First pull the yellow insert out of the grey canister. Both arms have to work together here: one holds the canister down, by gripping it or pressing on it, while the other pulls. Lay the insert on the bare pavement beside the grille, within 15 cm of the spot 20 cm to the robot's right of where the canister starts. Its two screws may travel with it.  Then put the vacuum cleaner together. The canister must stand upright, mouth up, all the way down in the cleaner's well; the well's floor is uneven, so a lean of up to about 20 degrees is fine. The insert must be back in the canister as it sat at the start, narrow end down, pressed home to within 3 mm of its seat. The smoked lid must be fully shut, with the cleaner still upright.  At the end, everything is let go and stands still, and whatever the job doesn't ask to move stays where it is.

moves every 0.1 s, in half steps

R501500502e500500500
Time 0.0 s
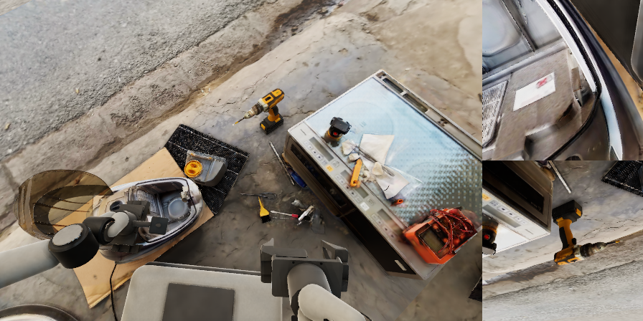C566 R517616259504582556400501506089e553611171 L413668273500600498492498400089e354580228

R504502507499504504500e501502502 L504502499
R508504512499508509500e501506504
R514506519497510511500e502508508 L504500499
R519506526499514515500e503512510
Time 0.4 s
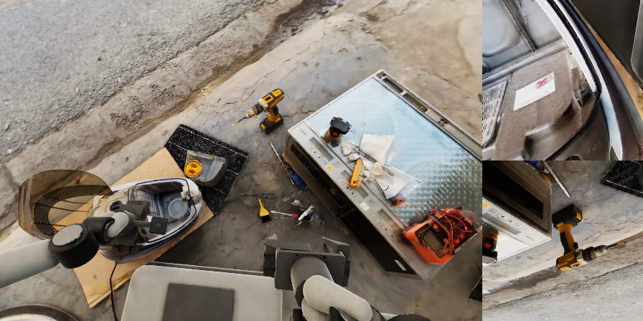C566 R519618262501584554401495510089e553612173 L413668273500600498492498400089e354580228

R520506531498516520500e502514512
R519506534498518521500e502516514
R518508536497518524500e502518518
R515512539498516526500e502520520
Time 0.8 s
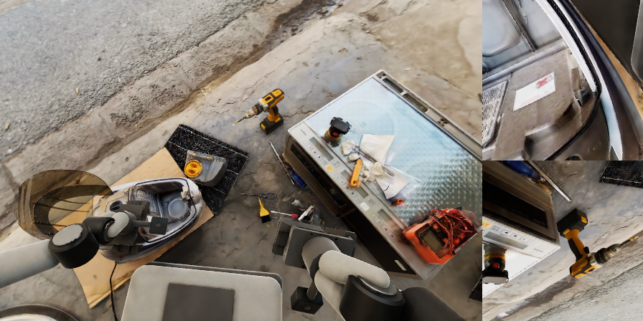C566 R523621268494586551404481522089e554616176 L413668273500600498492498400089e354580228

R511512543498516528500e502520525
R504512545496516528500e500520527
R496512547495516529500e502518531
R490512547494512527500e500518534
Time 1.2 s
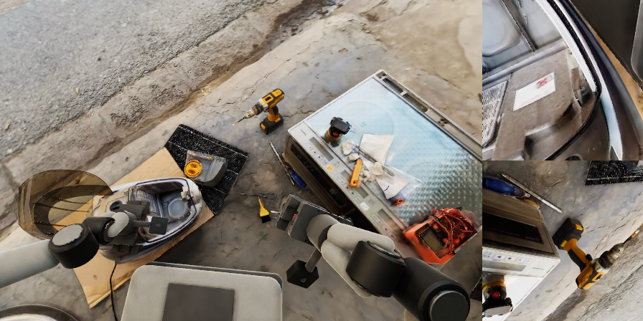C566 R523626276484586547412466532089e554619181 L413668273500600498492498400089e354580228

R483512545496510527500e499518536
R475512546495510525500e497518537
R468510544493506523500e496516539
R462508539494504521500e496512539
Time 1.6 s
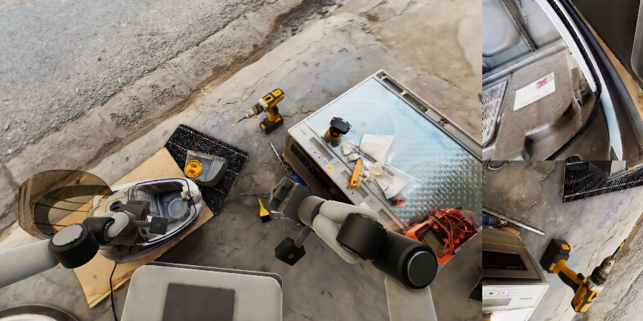C566 R516631285469585542422452539089e553624189 L413668273500600498492498400089e354580228

R462504537495504518500e495510535
R458504532495502518500e494508533
R459502528494500514500e495506531
R464500524495500512500e495504529
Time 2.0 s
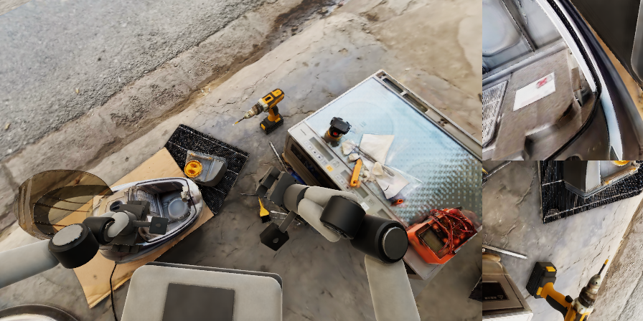C566 R507634290459584537427446542089e552625195 L413668273500600498492498400089e354580228

R471500520499500509500e495504523
R480500515498502507500e497502516
R487498511e499500509
R496496508e499500504
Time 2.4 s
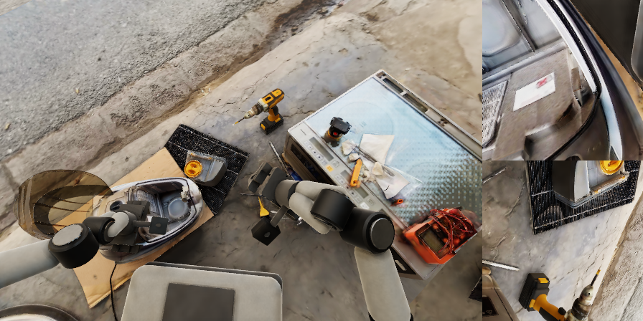C566 R503634292456583535429444543089e552626198 L413668273500600498492498400089e354580228

R500496506
R499498504
R501498504
hold
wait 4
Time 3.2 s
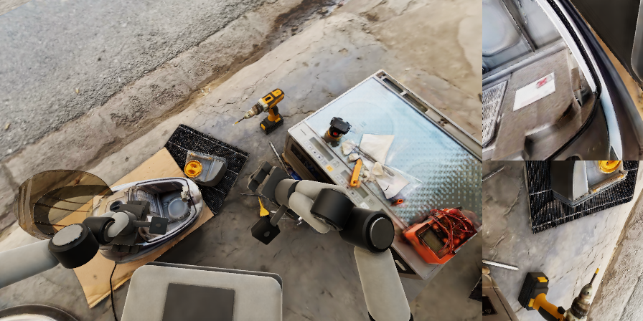C566 R503634292456583536429444543089e552626198 L413668273500600498492498400089e354580228

hold
hold
R493504504498504501500 L497504511509508510485
R486508509498506501500 L495510523519518519485
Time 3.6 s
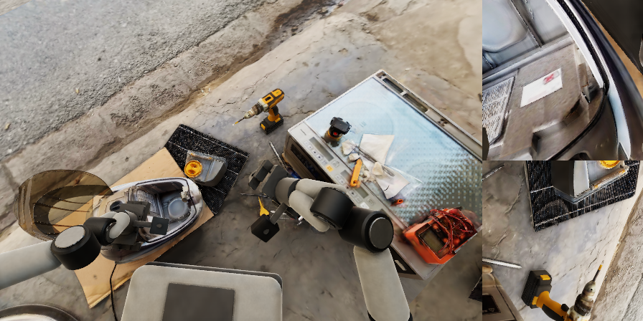C566 R504634293457583536430444545089e552626198 L413668274497600500490500401081e354580228

R478514509496506501500e511480501 L496512527522522522478
R474512510497506503500e513474502 L495506531522520522486
R476516512496510499492 L496506533522520524479e533486531
R471518514494510500492 L498506534524522524486e537486537
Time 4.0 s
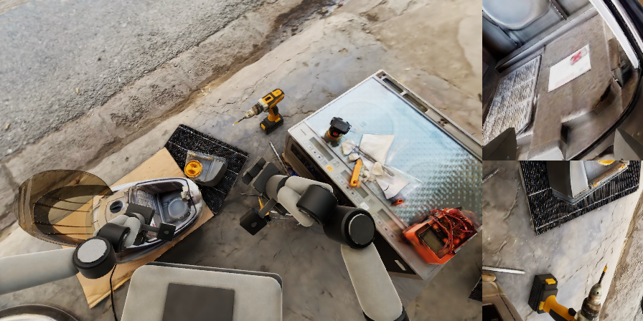C566 R499637296458583537435444551085e553623199 L411672278482597514475509404051e359580234

R463520514494510502491 L508504544526524523478
R462518519495514504500 L512506544526522523485
R456520520495516504492e493502523 L524512541524522522483
R453522523492516502495e490502528 L532514540524522522491
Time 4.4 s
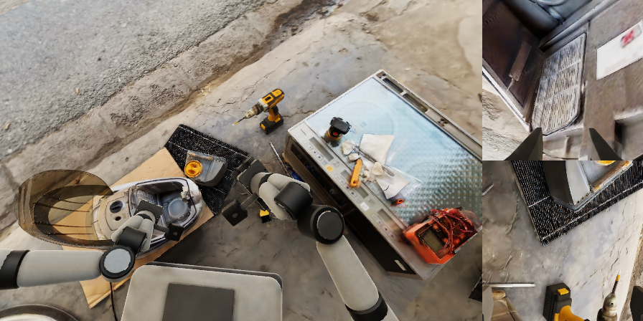C566 R492643300460584536442446561073e551625203 L413674286469589534458519411023e368581242

R452520526492518502491 L542514545524524522493
R448522529493520504494 L548518544522524522500
R446528528490520503490 L554518546522522522500
R447530530490520503493e468514544 L561518546524522522500
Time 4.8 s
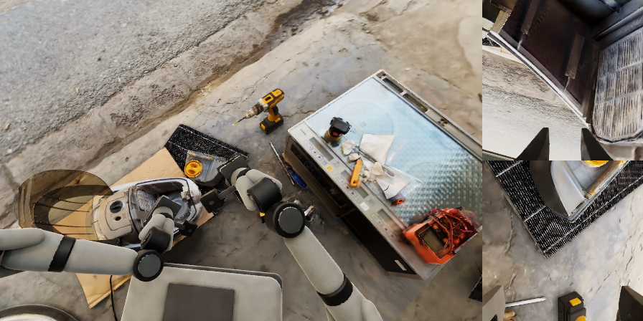C566 R480651306464586536455450574059e544630211 L422678296461575554439524424016e385586254

R467514521494512502500e484498530 L548510531516516512500
R467512523495514504491 L546512527512514511494
R458522532493522504491 L547518535516516518494
R450526516491514505500 L546518527515516514500
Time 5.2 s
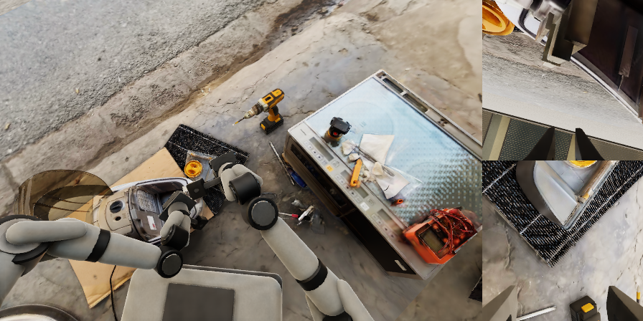C566 R473654311467586538465452580047e539632217 L428681303459564565431524432010e398589258

R453524517490514503490e469504535 L550518520512516511500
R455526531490520503490e462500544 L544518526513514515500
R443528533491520505500 L543518530515514514500
R438526530492520507491 L557518526514516512500e552540498
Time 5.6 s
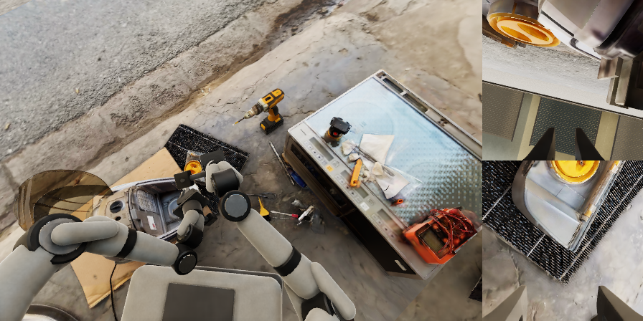C566 R464662316469588535478458588037e531634225 L437684308461554574422523442010e411595259

R440528530491520505490 L551520528515516514500
R440528530491520505495 L546524525513516515500
R442532529489522506490 L550522526514516517500
R445536530489522506490 L557520528514518517500
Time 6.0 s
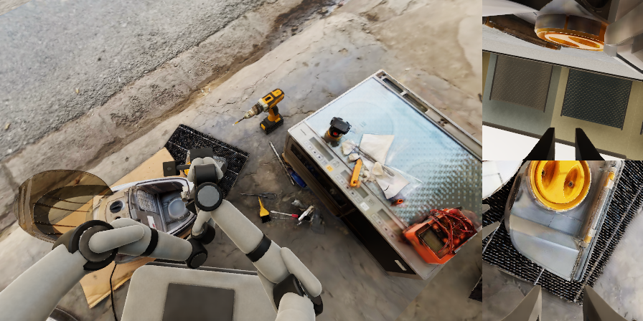C566 R452670323473590533496465594019e516637233 L447688316464539585413519454010e421604257

R450536527491520505500 L556522524512516513500e518556484
R457544522492520507500 L547524523512514513490
R463552522492522507500 L543526522513514515490
R469556516489520506500 L545520523513514515500
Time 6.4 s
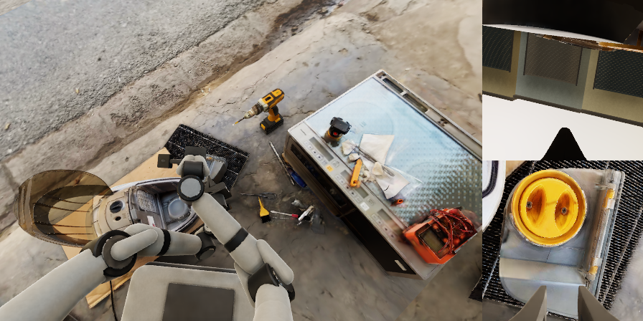C566 R444680328475592531512471595016e503638238 L456691323469526591407513465000e425614254

R479534507491512505500 L528518508505508509500
R488524510495510504500 L514510498
R493528511497512503500 L508502498
R491532505494512502500 L504500501e481510500
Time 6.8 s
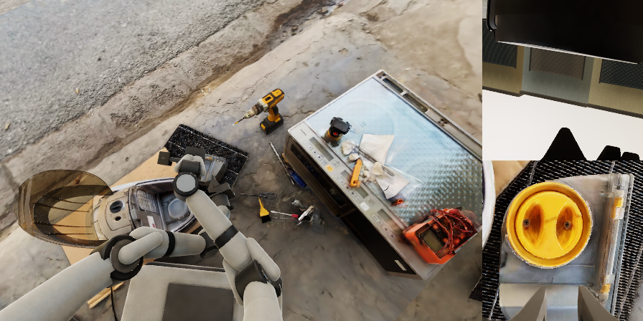C566 R442686330475592530520475595016e496639239 L459692323471525592406512467000e426618252

R490530503494508502500 L504500501e477514501
R494520506497506503500 L492508496
R495514504497506503500 L490512495
R494514502497504503500 L501504496
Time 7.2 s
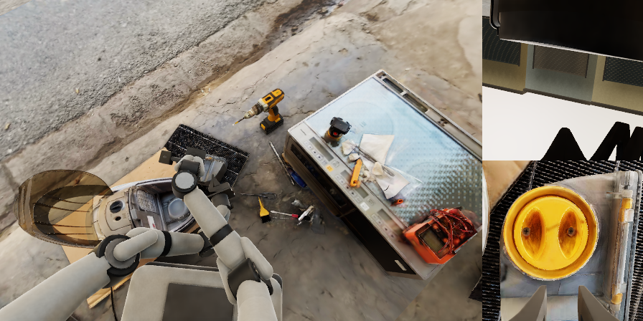C566 R441690331476593529524477594016e493639240 L459693323471524592406511467000e423619252

R494514500498504501500 L503502497
R496514501 L503502497e481512500
R496512499497502503500 L503502497e477514499
R498512501497504503500 L494508494
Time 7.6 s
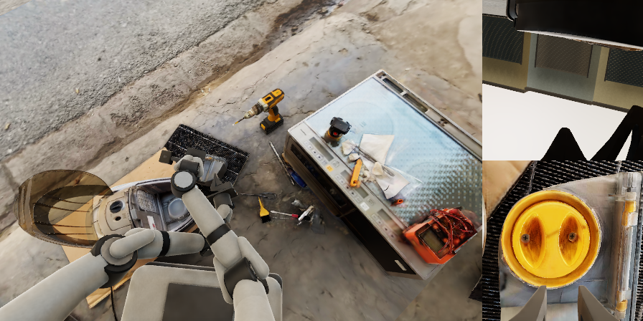C566 R441692332476593528527478594016e490639240 L460692323471524593406512468000e421620252

R498510501 L490512495
R495508497 L501504497
R497504499 L503502497
R499504498 L503502497
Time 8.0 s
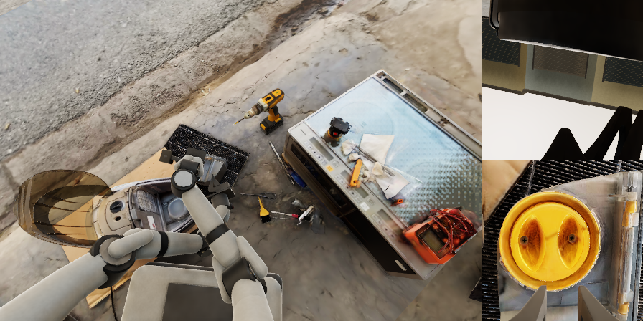C566 R440693332476593528528479594016e490638240 L459693323471524592406511467000e421621252

R499504498 L503502497
R499504498 L503502497
R499504498 L503502497
R499504498 L503502497
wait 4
R498502501
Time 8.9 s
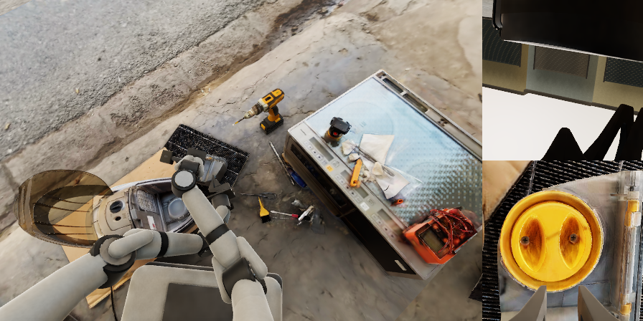C566 R440693332476593528528479594016e490639240 L459693323471524593406511468000e421621252

R496506499
R494510500
R494508500
R496506501
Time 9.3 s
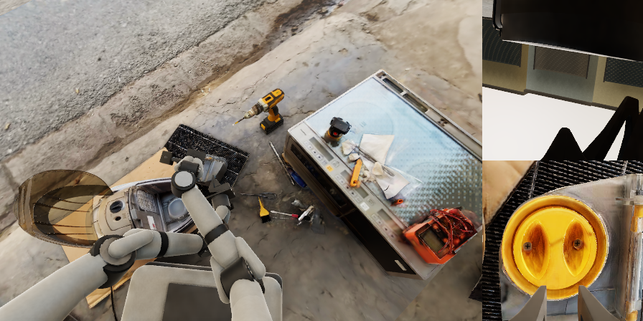C566 R439695332476593528528479594016e488639240 L459693323471524593406511468000e421621252

R494506502 Le487508498
R494508502 Le485510499
R494508500 L494504500
R496506499 L488506502
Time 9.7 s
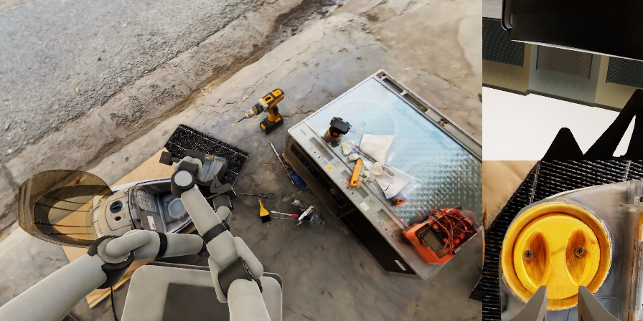C566 R438696332476593528528479594016e487638240 L460693323472525593406511469000e419622252

R496508501 L494500502
R496510501 L497498503
R496508501 L497498503
R494506502 L497498503
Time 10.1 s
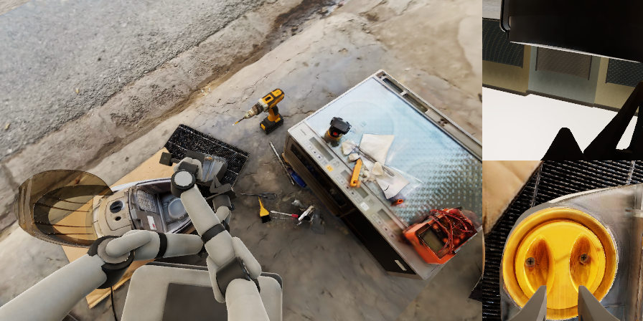C566 R437698333476593528528480594016e486638241 L460693322472525593406511468000e419622252

R494506502 L495498504
R494506502 L495498504
R496506501500498500500 L497498503
R499508503 L497498505
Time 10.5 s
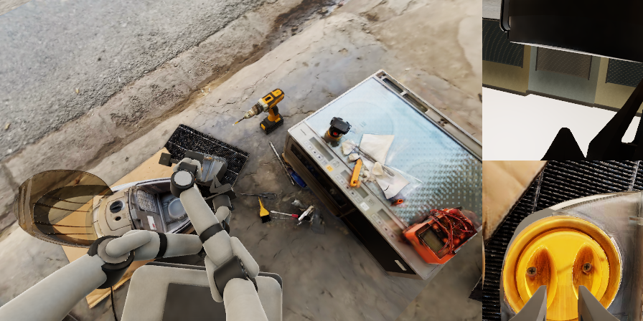C566 R436700333475593527528480594016e485638241 L460693322472525593406511468000e419622252

R499508503 L500498506
R497508503 L502500506
R495506504 L500500506499500498500
R497506503 L502500506
